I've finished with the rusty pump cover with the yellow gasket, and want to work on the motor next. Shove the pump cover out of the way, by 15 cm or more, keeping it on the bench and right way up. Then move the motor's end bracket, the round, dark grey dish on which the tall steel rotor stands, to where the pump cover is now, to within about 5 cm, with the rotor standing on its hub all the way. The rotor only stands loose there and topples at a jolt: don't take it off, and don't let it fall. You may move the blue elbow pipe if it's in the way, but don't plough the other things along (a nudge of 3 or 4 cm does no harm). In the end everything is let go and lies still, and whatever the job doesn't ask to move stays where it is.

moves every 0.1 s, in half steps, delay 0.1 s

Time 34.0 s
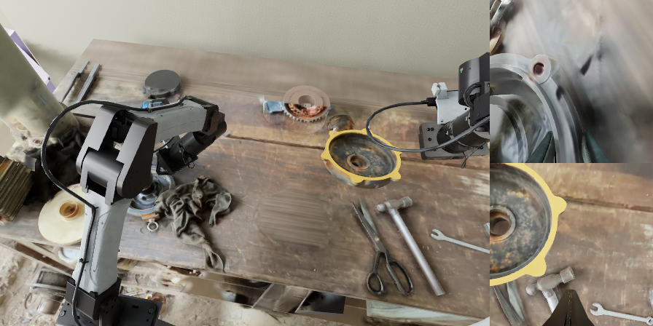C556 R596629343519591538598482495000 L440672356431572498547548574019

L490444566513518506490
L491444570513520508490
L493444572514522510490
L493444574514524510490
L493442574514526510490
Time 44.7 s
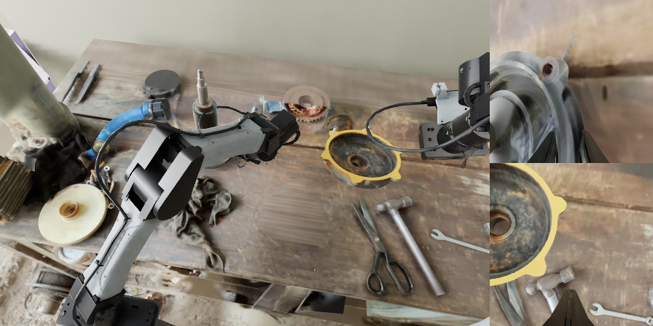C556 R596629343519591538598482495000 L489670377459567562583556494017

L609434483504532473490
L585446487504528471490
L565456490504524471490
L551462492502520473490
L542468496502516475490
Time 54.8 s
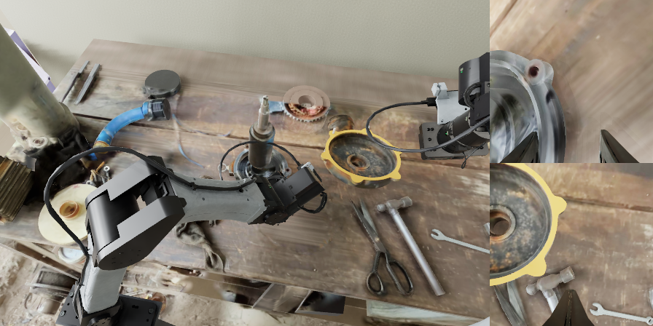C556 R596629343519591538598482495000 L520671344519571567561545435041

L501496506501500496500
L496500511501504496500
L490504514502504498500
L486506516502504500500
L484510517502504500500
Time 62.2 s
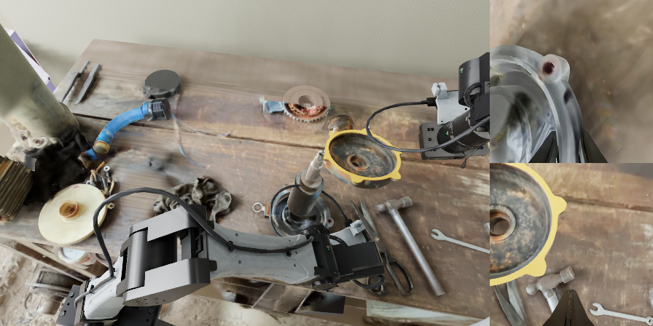C556 R596629343519591538598482495000 L539671311523574563548548427016

L528474484503510481490
L524478488503508483490
L521480493502506486490
L517484495500506488490
L514486498500504490490
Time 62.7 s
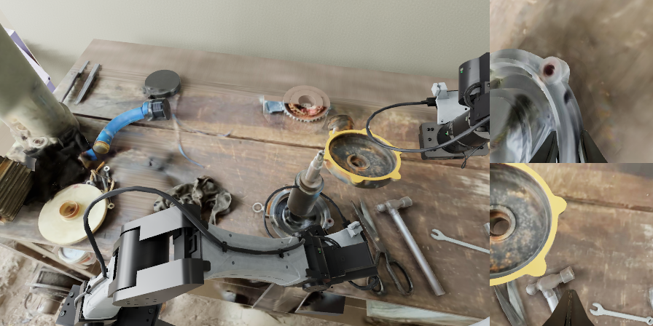C556 R596629343519591538598482495000 L539671311528572564548547426016

L510490500501504492490
L507492505501504492490
L505494505501502494490
L505494505
L505494505
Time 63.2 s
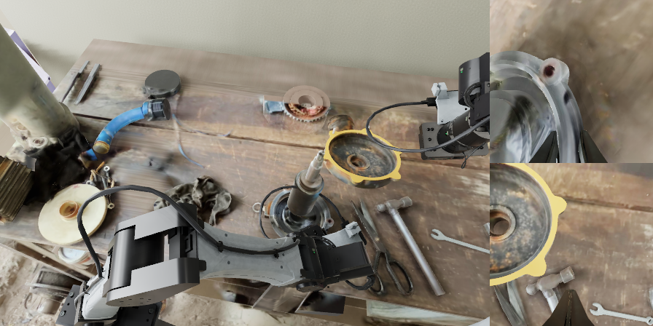C556 R596629343519591538598482495000 L539671311530571563548546425016

L507494505
L507494503
L507494503
L505494505
L505494505
L505494505
L505494505
L505494505
L507494503
L506494501
L506494501
L502498502499502496526
L500500500499502496526
L495492495500500500519
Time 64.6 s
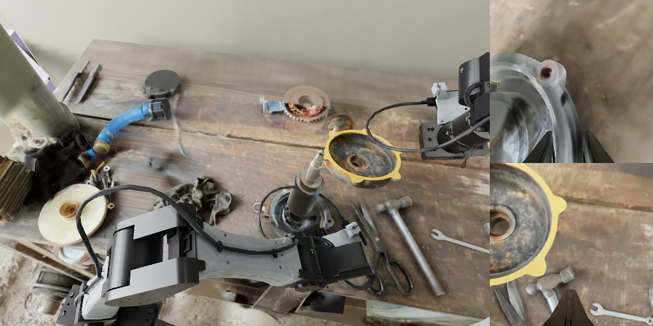C556 R596629343519591538598482495000 L540672309534573560546542422040

L490476498506496501500
L484452490508494499500
L479434481508492497500
L476422465510492496500
L475416457509490495500
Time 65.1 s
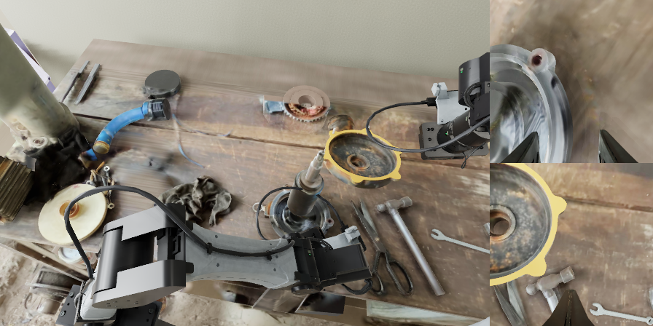C556 R596629343519591538598482495000 L537667305533575558543542420041

L476410449509488493500
L481400444511486490500
L494396446512486486500
L505394453513486482500
L506410473511484482500
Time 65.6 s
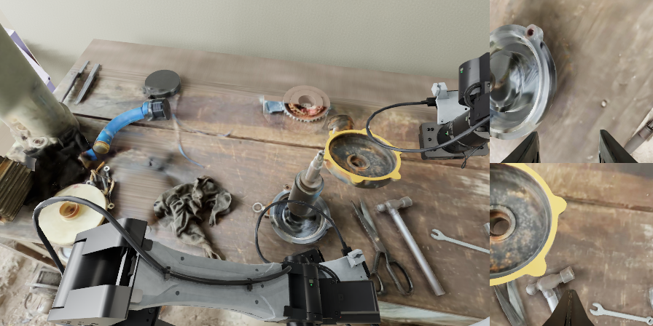C556 R596629343519591538598482495000 L531654290531576557540544420041

L506428487511484482500
L507444503512486484500
L506454511512486486500
L506458513512488488500
L506458515512490488500
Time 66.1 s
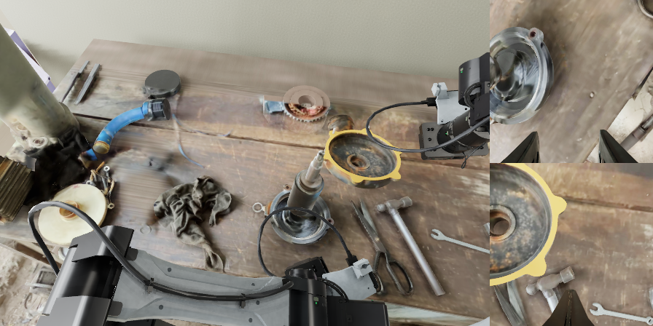C556 R596629343519591538598482495000 L531651287531576558543543421041

L508460513512490488500
L506460513512490488500
L506460513512490488500
L506460513512490488500
L506460513512490488500
L506460513513490490500
L506464513511492490500
L506474511509494493500
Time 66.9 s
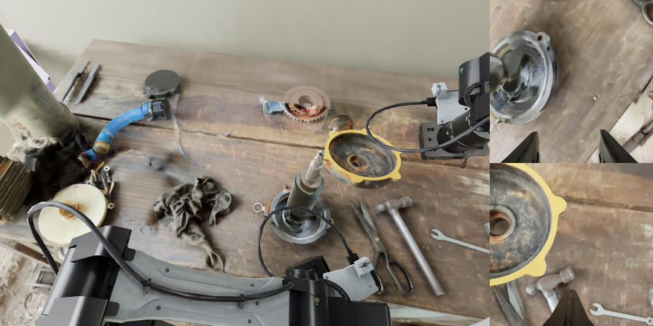C556 R596629343519591538598482495000 L532648287532573560546543423041

L502482510507496495500
L501486508508496497500
L501486508506496497500
L503486508506496497500
L503486508506496497500
L503488508506496497500
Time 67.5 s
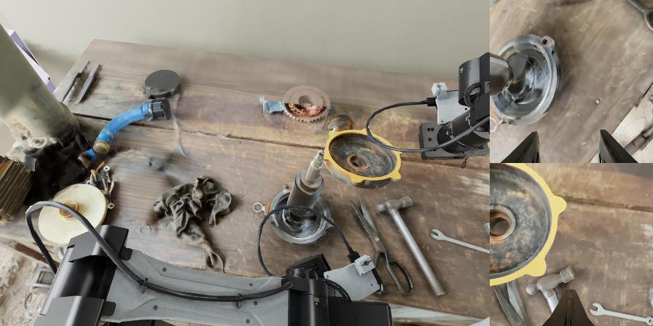C556 R596629343519591538598482495000 L532647287532573561547543423041

L501490508506496497500
L501490508506498497500
L501490508506498499500
L499490508506498499500
L501490508506498499500
L501490508506498499500
L501490508506498499500
L501490508506498499500
L501490508506498499500
L501490506506498499500
L501494504
L500498502
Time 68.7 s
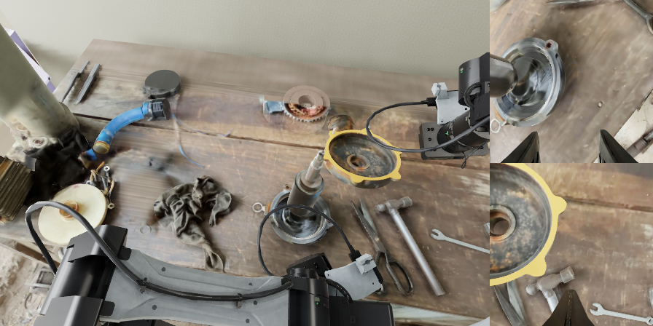C556 R596629343519591538598482495000 L532646288533571562548544424041

L500500502
hold
hold
hold
hold
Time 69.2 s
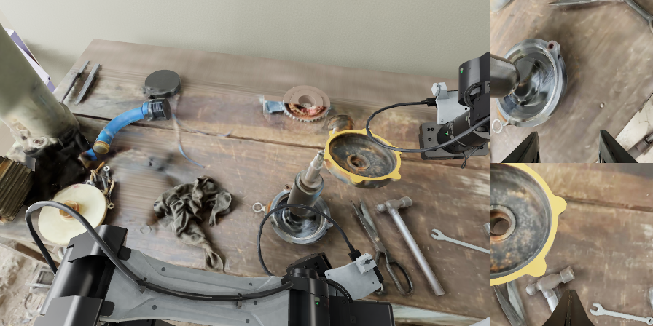C556 R596629343519591538598482495000 L532645288532571563548545425041

hold
hold
hold
hold
hold
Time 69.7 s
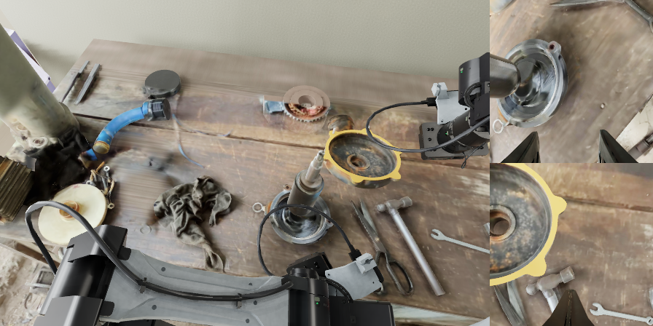C556 R596629343519591538598482495000 L532645288533571563548545425041

hold
hold
hold
hold
hold
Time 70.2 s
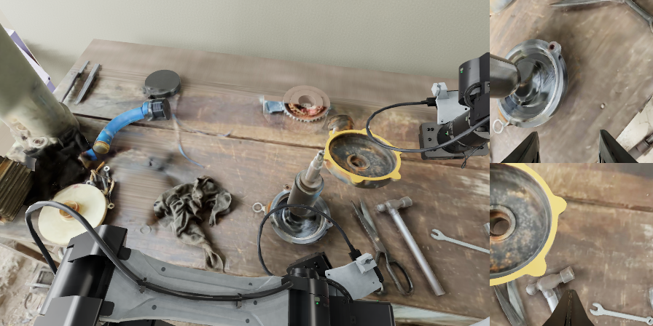C556 R596629343519591538598482495000 L532645288533571563548545425041

done
